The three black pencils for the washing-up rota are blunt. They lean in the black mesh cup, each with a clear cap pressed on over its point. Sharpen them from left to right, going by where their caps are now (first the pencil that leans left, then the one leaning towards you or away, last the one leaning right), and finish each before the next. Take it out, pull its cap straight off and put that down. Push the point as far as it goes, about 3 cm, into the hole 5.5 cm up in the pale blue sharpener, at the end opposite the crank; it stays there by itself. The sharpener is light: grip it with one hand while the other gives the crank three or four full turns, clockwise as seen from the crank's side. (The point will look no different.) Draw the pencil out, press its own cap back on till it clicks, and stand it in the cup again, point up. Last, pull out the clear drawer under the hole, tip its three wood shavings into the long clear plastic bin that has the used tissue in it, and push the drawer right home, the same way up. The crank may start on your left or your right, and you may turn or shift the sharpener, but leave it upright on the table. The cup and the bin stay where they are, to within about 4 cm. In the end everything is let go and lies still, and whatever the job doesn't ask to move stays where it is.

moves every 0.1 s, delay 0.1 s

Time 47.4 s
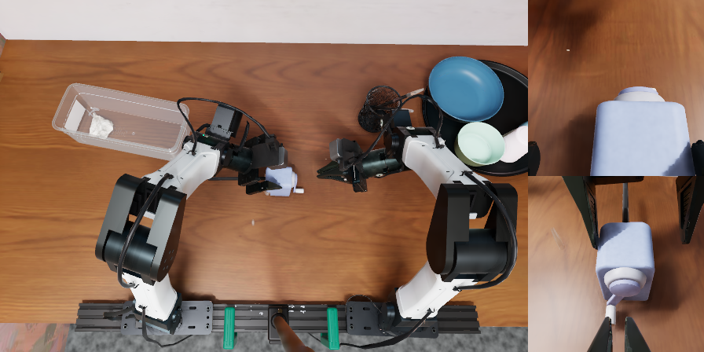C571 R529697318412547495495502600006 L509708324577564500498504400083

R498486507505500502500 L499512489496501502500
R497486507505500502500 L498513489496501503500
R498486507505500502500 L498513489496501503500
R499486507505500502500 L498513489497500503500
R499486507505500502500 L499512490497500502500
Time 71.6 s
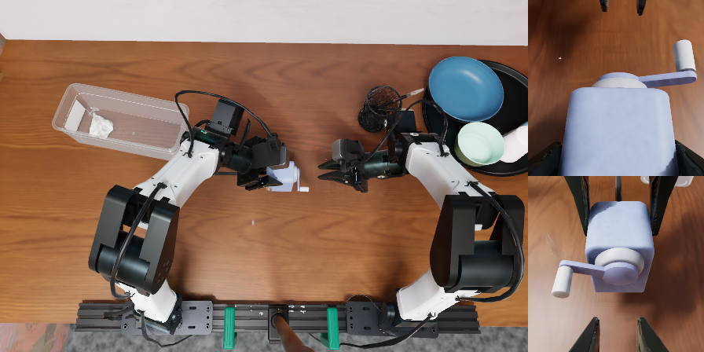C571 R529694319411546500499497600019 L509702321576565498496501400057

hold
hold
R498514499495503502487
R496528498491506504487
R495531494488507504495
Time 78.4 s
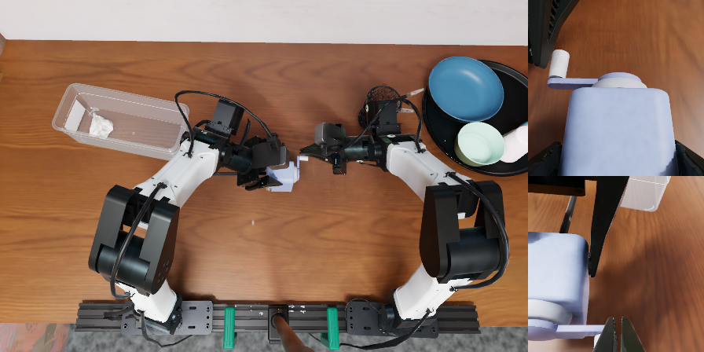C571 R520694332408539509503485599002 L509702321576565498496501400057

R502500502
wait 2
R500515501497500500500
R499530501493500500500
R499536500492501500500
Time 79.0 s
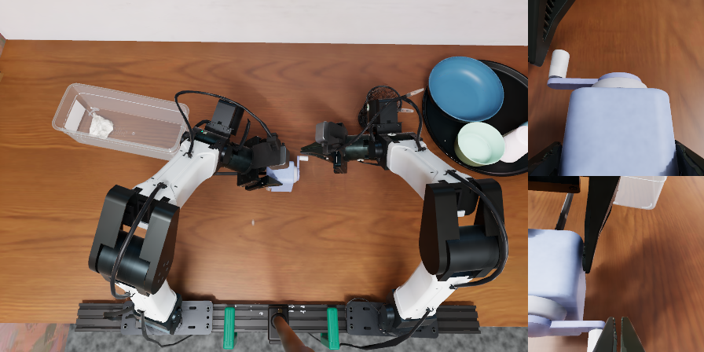C571 R520698333409540508504488599002 L509702321576565498496501400057

R497534490490500499500
R495531478488499499500
R495531472487498499500
R495526462487498499500
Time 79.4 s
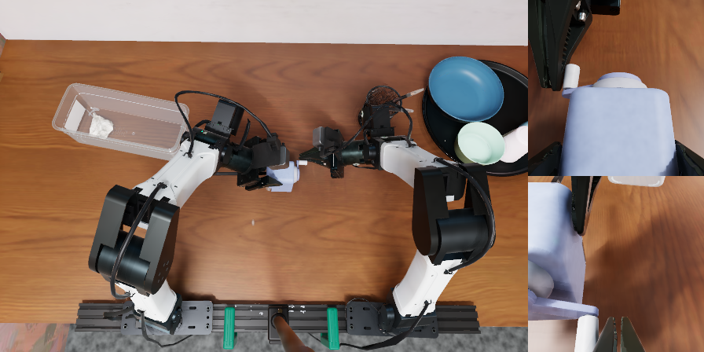C571 R520707331409541505504497600002 L509702321576565498496501400057

R493516456489497500500
R492511452490496500500
R492506453492496500500
R493491459498496501500
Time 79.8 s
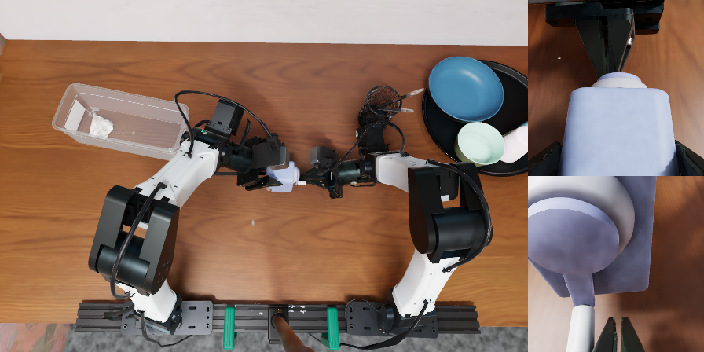C571 R520714318410543498502510599002 L509702321576565498496501400057

R493481463502497501500
R494466470509497502500
R494456474514497503500
R495454483516498503500
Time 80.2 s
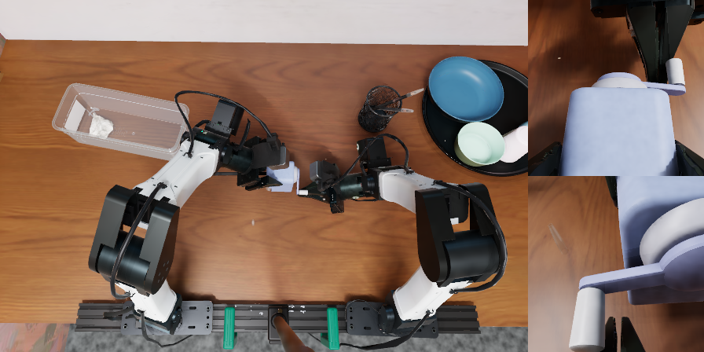C571 R519706310409542499500503600002 L509702321576565498496501400057

R496456489516498503500
R498467505512500502500
R500477517509501502500
R500484522506501501500
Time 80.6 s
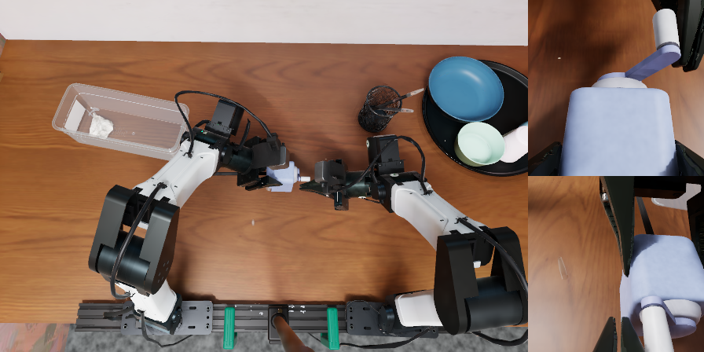C571 R518694311408540506500486599002 L509702321576565498496501400057

R501483530506501501500
R503484533506502501500
R503488526505502501500
R502494523503501501500
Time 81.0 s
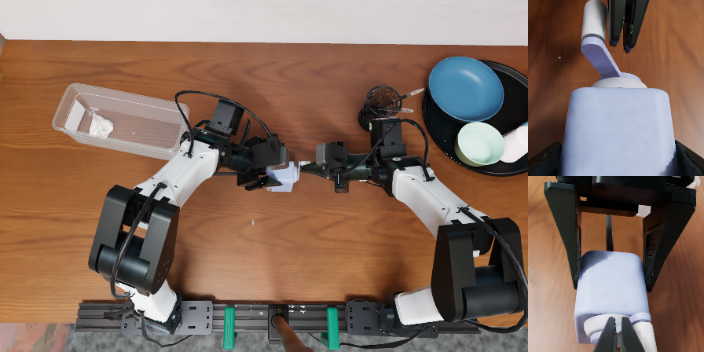C571 R519689321408539510502480598002 L509702321576565498496501400057

R501500523
R501501520
R501505512500501501500
R500507508499500501500
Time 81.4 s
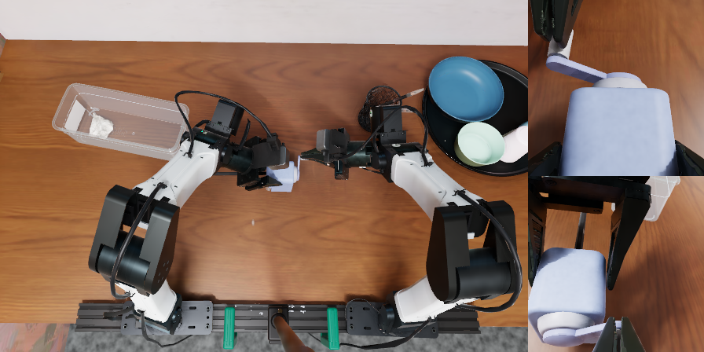C571 R519690328408539511503480598002 L509702321576566498496501400057

R500509507498500501500
R500508506497500500500
R500506505
R500504505499500501500
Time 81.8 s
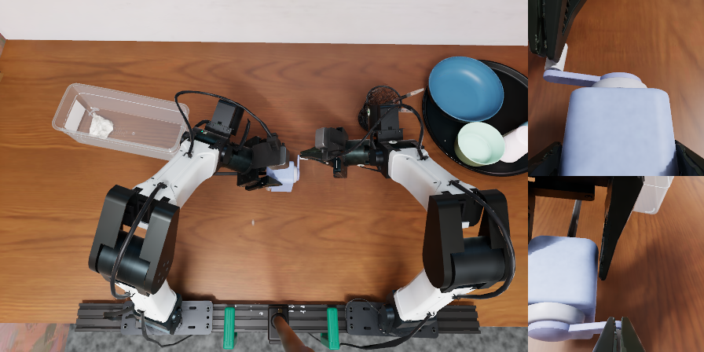C571 R519694330409539510503483598002 L509702321575566498496501400057

R501506505
R501506505498500501500
R500503504
R499499503
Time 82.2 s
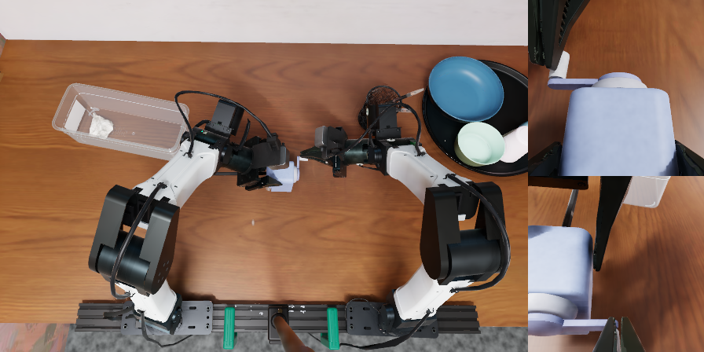C571 R520696331409540509504486599002 L509702321575566498496501400057

R499498501
R500497501
R500498501
R499498501
R499498501
R499498501
R499498501
R499498500
R499498500
R500498500
hold
R499498500
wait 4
R500513503496500500500
R500528505492500500500
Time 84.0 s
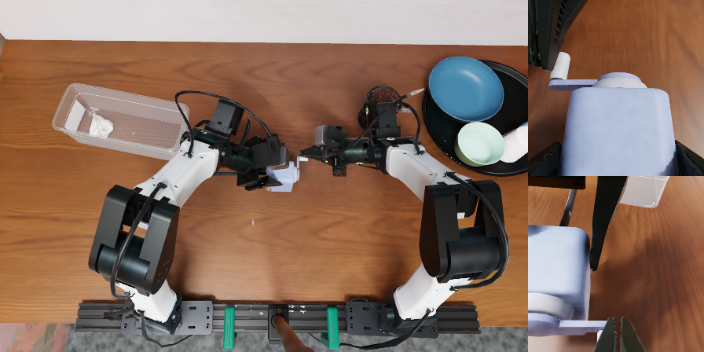C571 R519696331408539509504486599002 L509702321575566498496501400057

R500528504492500499500
R499528491491500499500
R497525482491499499500
R496526477490498499500
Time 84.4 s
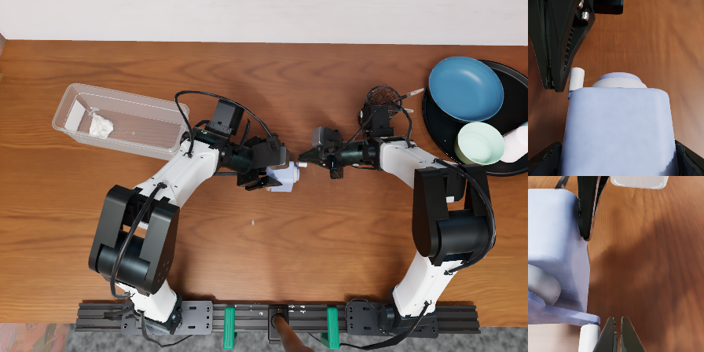C571 R519705332409540506504494600002 L509702321575566498496501400057

R496525464488498498500
R495518456489497498500
R494514451490497499500
R493508452492496499500
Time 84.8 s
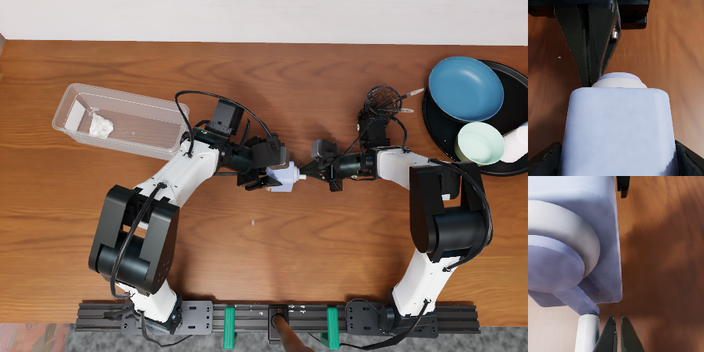C571 R519713322409542499502507600002 L509702321575566498496501400057

R494494458497497499500
R495483464501497500500
R495468469508497501500
R496459472513497501500
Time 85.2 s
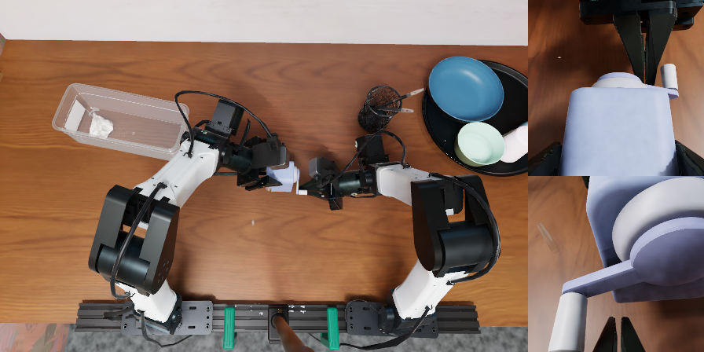C571 R519709312409542497500507600002 L509702321575566498496501400057

R496456480515498502500
R497458487516499502500
R499471503511500501500
R501480516507501501500
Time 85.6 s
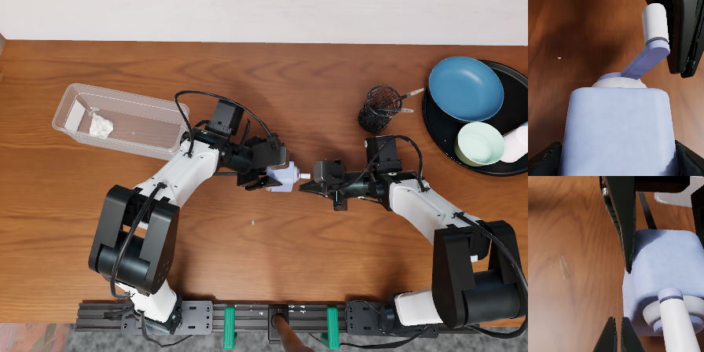C571 R518694310408539505500487599002 L509702321576565498496501400057

R502487521505502500500
R502486529506502500500
R503486532505503500500
R503489527504502500500
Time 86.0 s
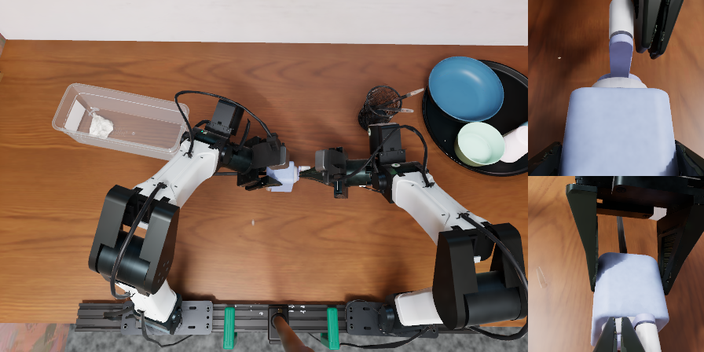C571 R518689319408538509501480598002 L509702321576565498496501400057

R503496523
R503502521500502500500
R503505517
R502508512498501499500
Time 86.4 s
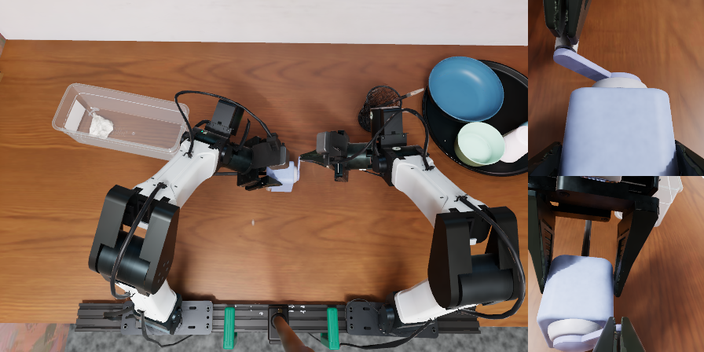C571 R519689326408538511503479598002 L509702321576565498496501400057

R502509510
R501510508498501499500
R502510505497501499500
R502509505
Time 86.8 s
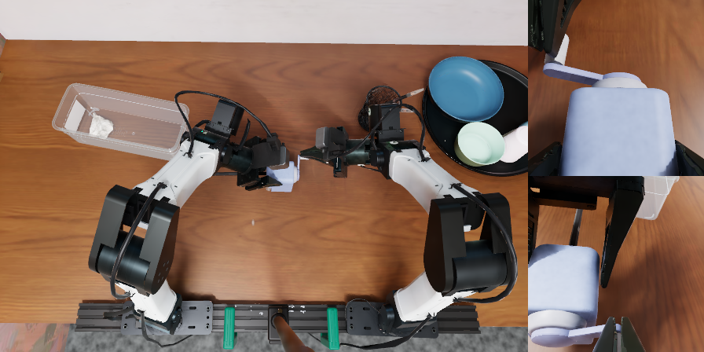C571 R519692329408538510503482598002 L509702321576565498496501400057

R502508506498501499500
R501508506
R501508506498501499500
R501506504
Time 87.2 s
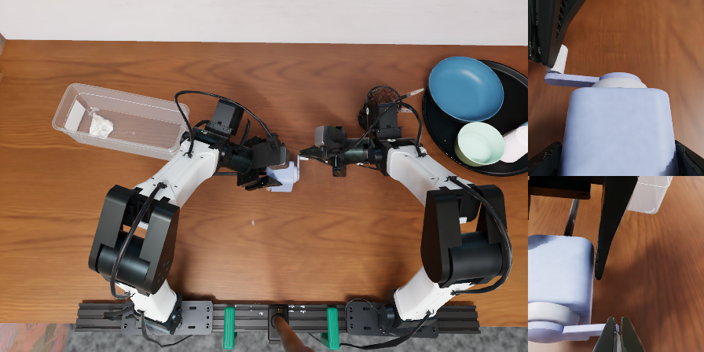C571 R519695330408538509503485599002 L509702321576565498496501400057

R502503503
R502501502
R502501502
R501501501
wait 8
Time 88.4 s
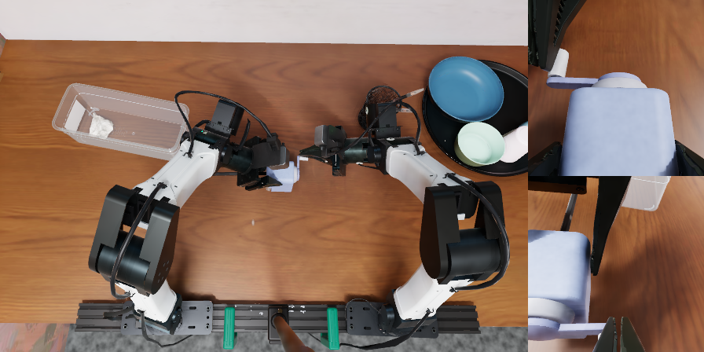C571 R519695331408539509504485599002 L509702321576565498496501400057

R501515503496500500500
R501530505492500499500
R501531504492500499500
R499530491491499499500
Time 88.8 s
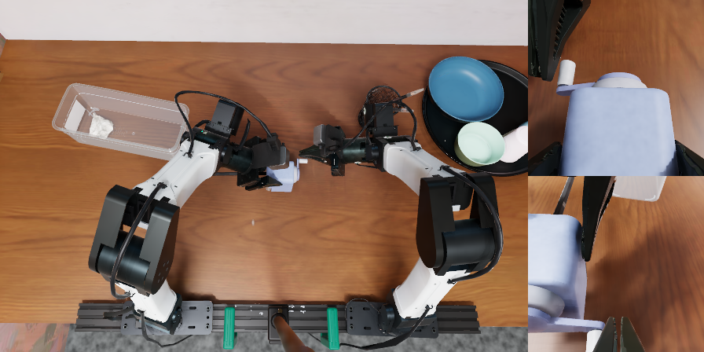C571 R519703332409541507504492600002 L509702321576565498496501400057

R496526481490498500500
R495526477490498500500
R495523465489497500500
R495517456490497500500
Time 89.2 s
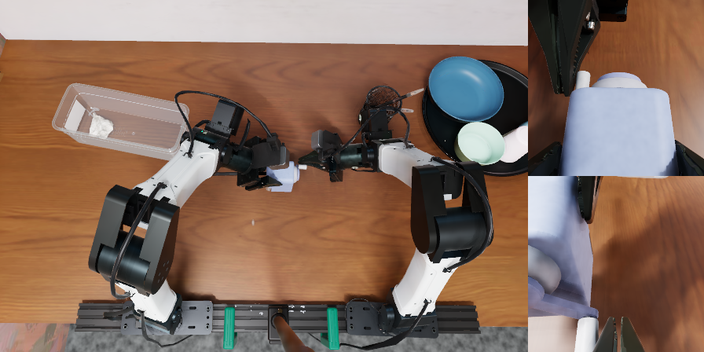C571 R520709329409542504504500600002 L509702321576565498496501400057

R493513451490496500500
R492508450491495500500
R492492457497495501500
R493481462502496501500
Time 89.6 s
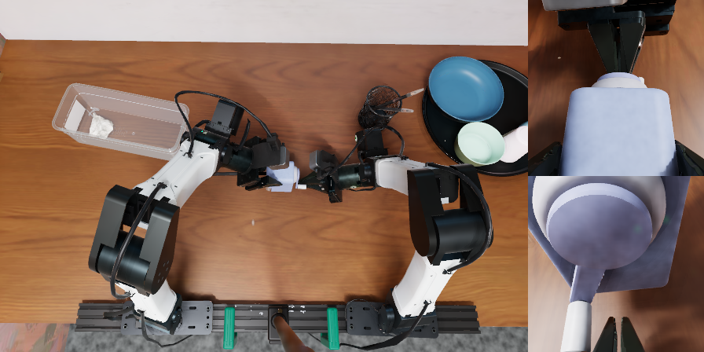C571 R519714316410543497502511599002 L509702321576565498496501400057

R494466467509496502500
R494457470513496503500
R495455479515497503500
R495457486516498503500
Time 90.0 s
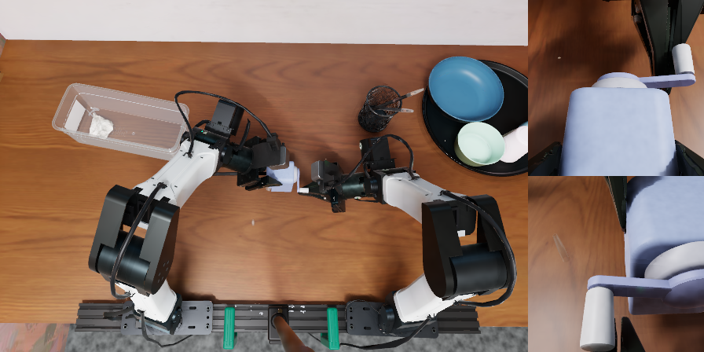C571 R519701310409542502500496600002 L509702321576565498496501400057

R498468502512499502500
R500477515508500502500
R500485520505501502500
R500484527506501502500
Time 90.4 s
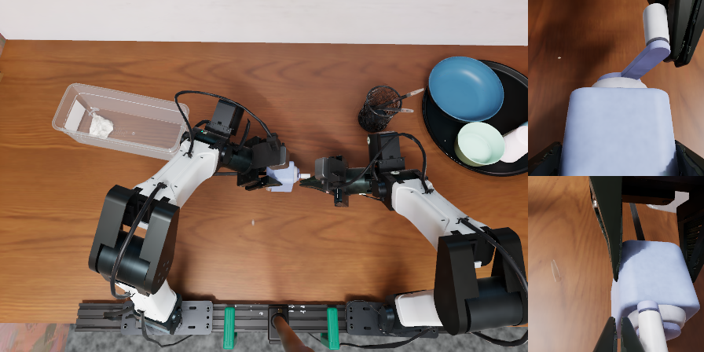C571 R518692314408540507501484599002 L509702321576565498496501400057

R502486530505501501500
R502487526505501501500
R502494523503501501500
R501500520
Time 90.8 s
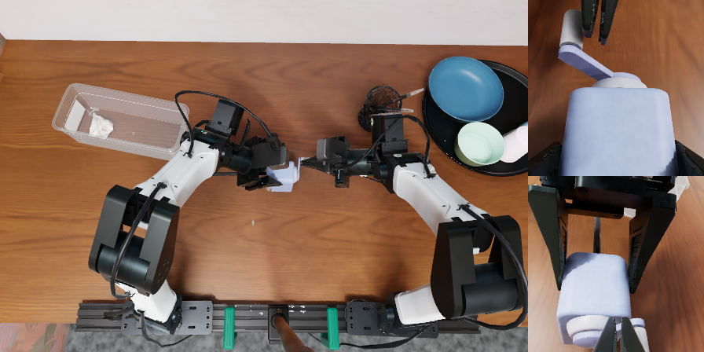C571 R519688323408538511503479598002 L509702321576565498496501400057

R501503517
R500506511499500501500
R500508507498499501500
R500510505497499501500
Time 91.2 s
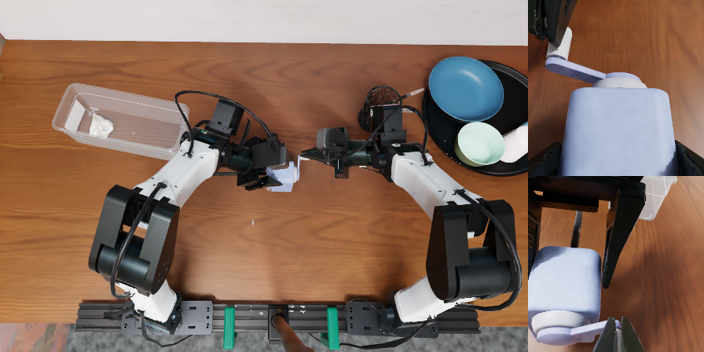C571 R519691329409539512504480598002 L509702321576566498496501400057

R500508505
R499506503498499501500
R499505503
R499506503498499501500
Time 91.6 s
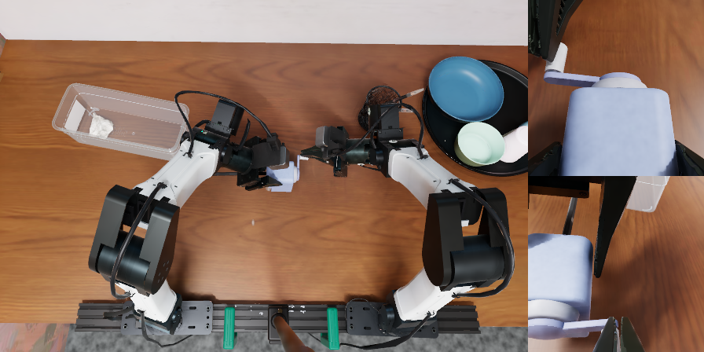C571 R520694331409539511504483599002 L509702321576566498496501400057

R499506503
R499504501
hold
hold
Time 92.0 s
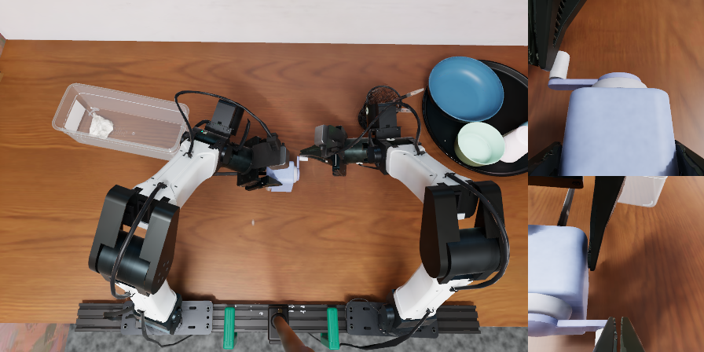C571 R520696331409540510504485599002 L509702321576566498496501400057

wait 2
R500510502497499501500
R500521505494499500500
R500529502491500500500
R499529497491500499500
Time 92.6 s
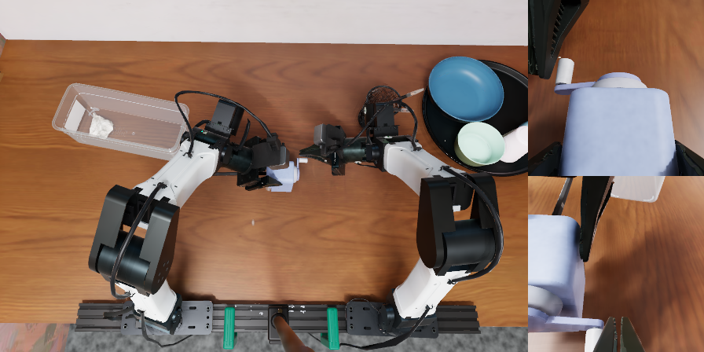C571 R520702333409540507504491599002 L509702321576566498496501400057

R497527485490499499500
R495527474489498499500
R495522474490498499500
R496517478492498499500
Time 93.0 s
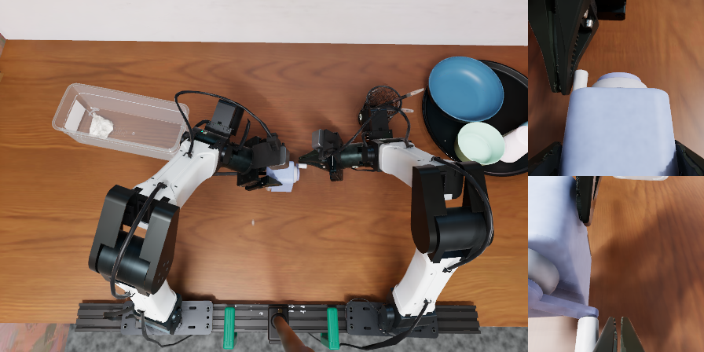C571 R520709330409541504504499600002 L509702321576566498496501400057

R496511484495498500500
R509503489497499501505
R523498492497499502506
R521496494499499502505
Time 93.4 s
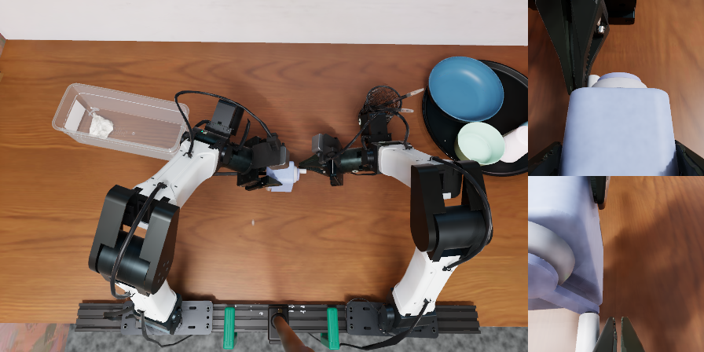C571 R522710326409542501504507600004 L509702321576566498496501400057

R518472497510498500517
R513452489513497497516
R513437483515497495527
R514433484518497495520
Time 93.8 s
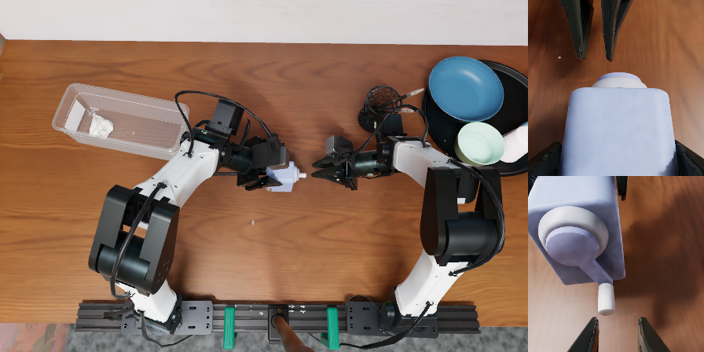C571 R528700323409542502504504600031 L509702321576566498496501400057

R510455491515497496509
R506475498512498496500
R502495498505498497500
R500502495501499498500
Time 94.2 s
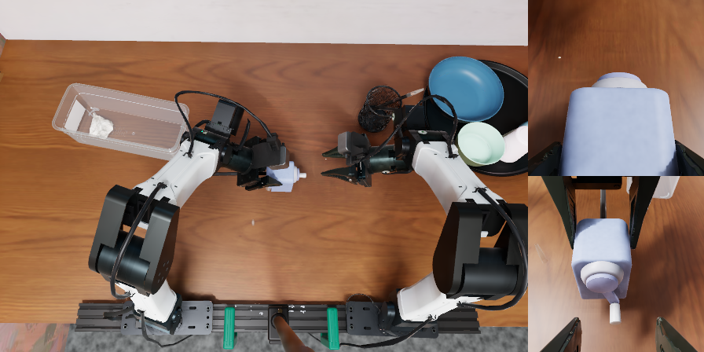C571 R531689321410544505502493600040 L509702321576566498496501400057

R499504494500499498500
R498507493498499498500
R497509492497499498500
R497512490496498499500
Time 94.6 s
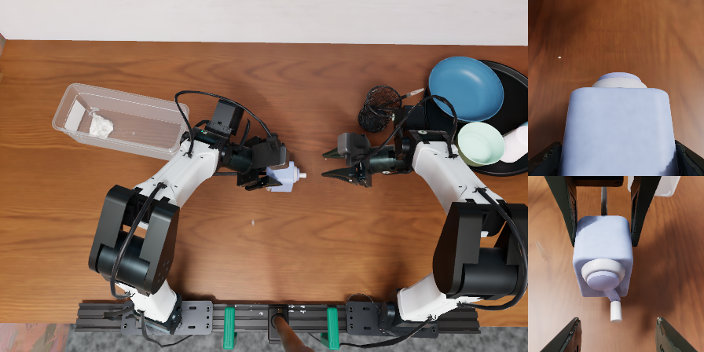C571 R531690321411544505502493600040 L509702321576566498496501400057

R497514490495498499500
R497515489495498499500
R497511490496499499500
R497509490497499499500
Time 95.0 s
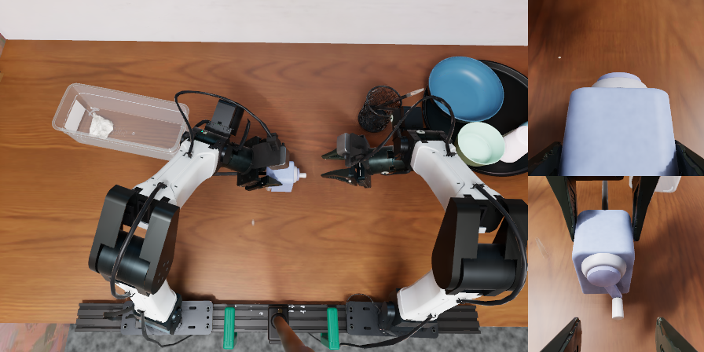C571 R531691321411545504502495600040 L509702321576566498496501400057

R497508490497499499500
R497508489497499499500
R497508489497499499500
R497508490497499499500
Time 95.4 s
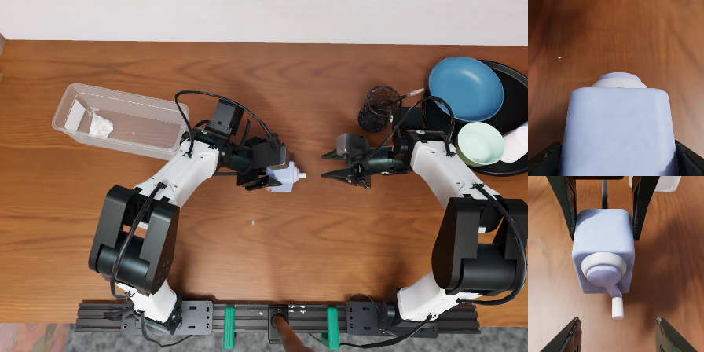C571 R531692321411545504502495600040 L509702321576566498496501400057

R497507490497499499500
R497507490497499499500
R497507490497499499500
R497507490497499499500
R497507490497499499500
R497505492
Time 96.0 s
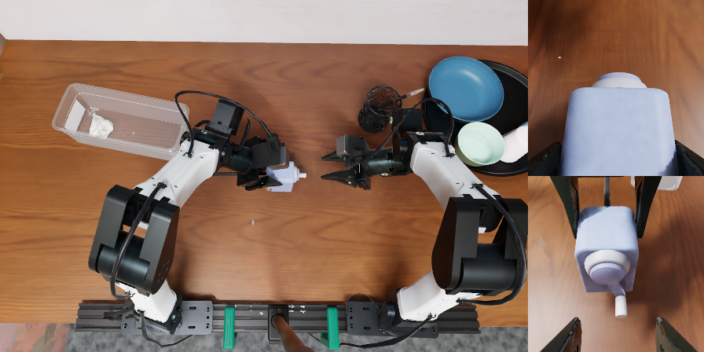C571 R531693320411545503502497600040 L509702321576566498496501400057

R498502495
R499500498
hold
R499499498
R499499498
hold
hold
R499499498
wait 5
L500513500
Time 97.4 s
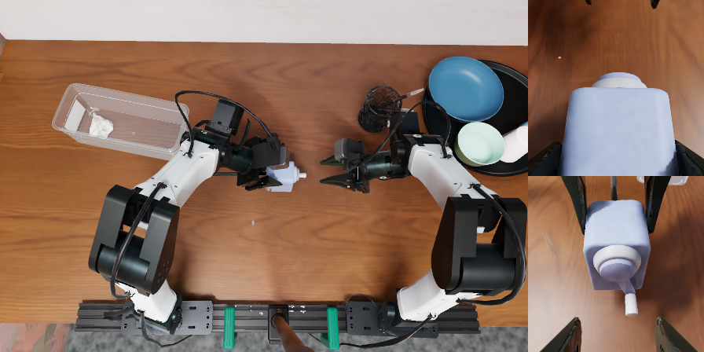C571 R530694319411545502501498600040 L509702321576566498496501400057

L500526500
R491500506501499496523 L499534497
R484502511501498493523 L497538492495500502490
R486501511501499493511 L497525493496500502490
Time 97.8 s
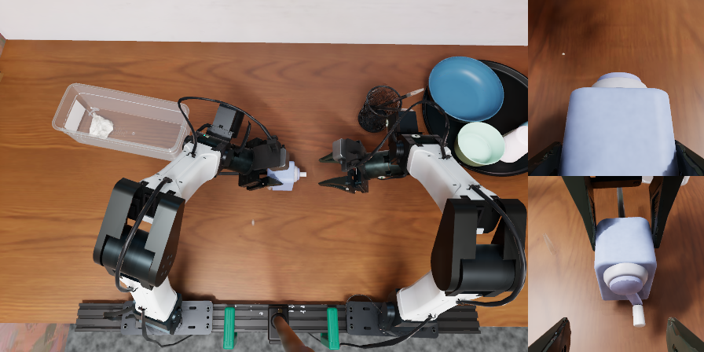C571 R527695318412548500498497600062 L509709322576565499496503400057

R488501513501500492524 L497519495497500501490
R489503514501500492524 L498516496
R487503514501499492511 L498518495
R491503514501500494500 L497518493497500502490
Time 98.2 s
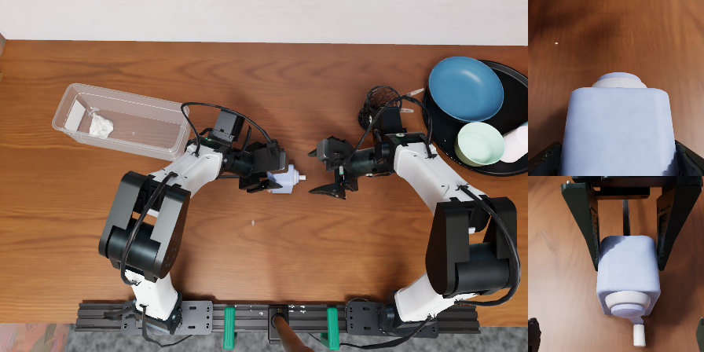C571 R523696319416555497495498600085 L510711322577564499496503400057

R496502515501501496500 L496518492497499503490
R500501514 L495518492496499503490
R500502511 L494518492496499504490
R500505507 L494518492496499504490
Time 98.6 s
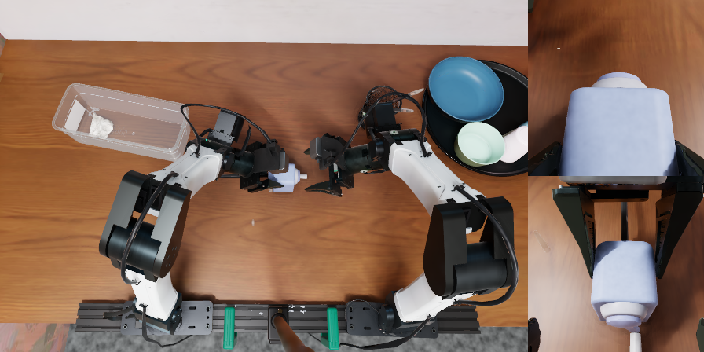C571 R522695320418557498496497600085 L510711323578563499496504400057

R501508504499500500500 L494518492496499504490
R501509501 L494518492496499504490
R501511499498499500500 L494518492496499504490
R501511499 L494518492496499504490
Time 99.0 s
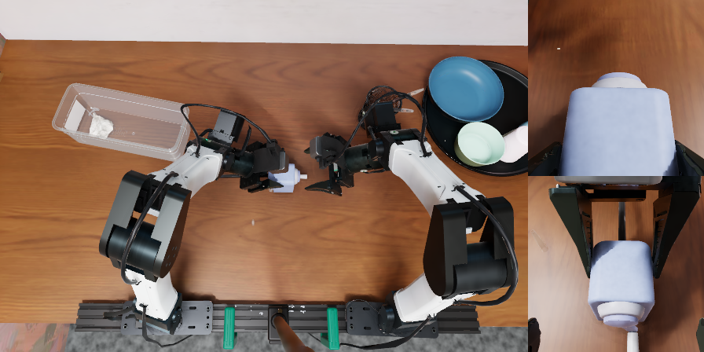C571 R522696320418557499496497600085 L510711323578562499496504400057

R501510500 L494518493496499505490
R501510500 L494518493496499505490
R501510500 L494518494496499505490
R501508500 L493518494496499505490
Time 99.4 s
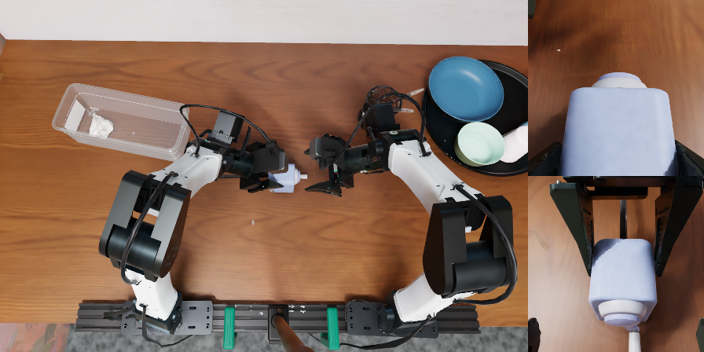C571 R522697320418557498495497600085 L510711323579562499496504400057

R501506501 L493517494496499505490
R501506501 L494517494496499505490
R500504501 L494517493496499505490
R500503501 L494518493496499505490
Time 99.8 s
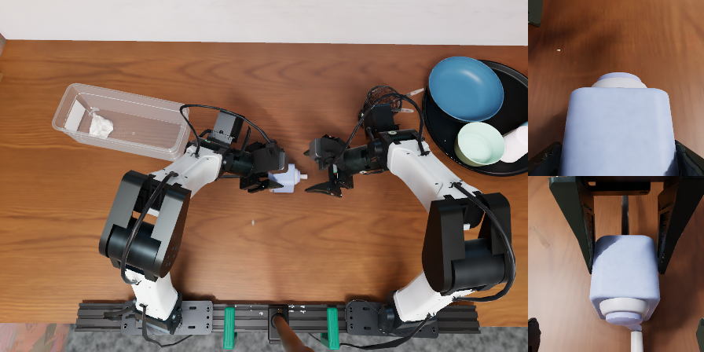C571 R522697320418557497495498600085 L510711322579562499496504400057

R501503501 L494518494496499505490
R501503501 L494518494496499505490
R500503501 L494518494496499505490
R500503501 L494517494496499505490
R501503501 L494517494496499505490
R501503501 L494518494496499505490
R500503501 L494517494496499505490
R500503501 L494517494496499505490
R501503501 L494518494496499505490
R501503501 L493518494496499505490
R501503501 L494518494496499505490
R500503501 L494517493496499505490
R500503501 L494517494496499505490
R501502501 L494518494496499505490
R500502501 L494517494496499505490
R500502501 L494518494496499505490
R500502501 L497504499498499505490
R501502501 L500490504499498504490
R501502501 L503477510502498503490
L505478512504498502526
L505478511505499500526
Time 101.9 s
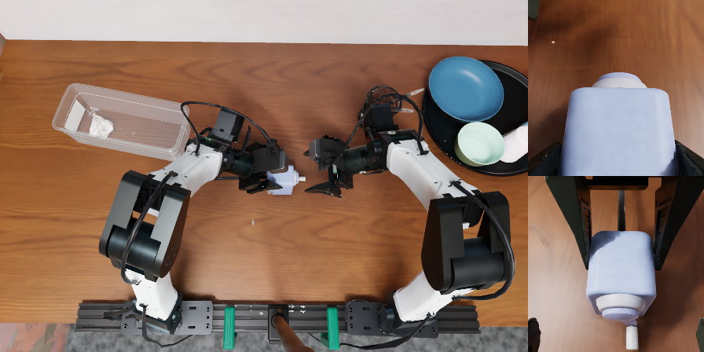C571 R522698320418558497495498600085 L509711322576565498498500400060

L506479509505500499521
L505480508505500499500
L505481508506500499500
L505481508506500499500
